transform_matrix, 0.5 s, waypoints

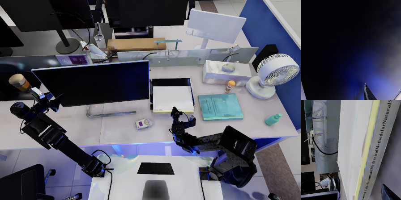R 299 -105 110, 96 8 -26, -25 -12 -96, 85. L 354 538 219, 83 -56 -3, -56 -83 1, 46. Camera -129 20 957, 52 2 -85, 3 -100 -1
right matrix: 0.107 -0.253 0.962 0.299 -0.990 -0.122 0.078 -0.105 0.097 -0.960 -0.263 0.110; gripper: 0.085
left matrix: 0.031 -0.559 0.829 0.354 -0.003 -0.829 -0.559 0.538 1.000 0.015 -0.028 0.219; gripper: 0.046

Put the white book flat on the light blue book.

right matrix: 0.028 -0.212 0.977 0.299 -1.000 -0.012 0.026 -0.107 0.006 -0.977 -0.212 0.089
left matrix: 0.046 -0.567 0.822 0.355 0.020 -0.822 -0.569 0.535 0.999 0.042 -0.026 0.214; gripper: 0.001
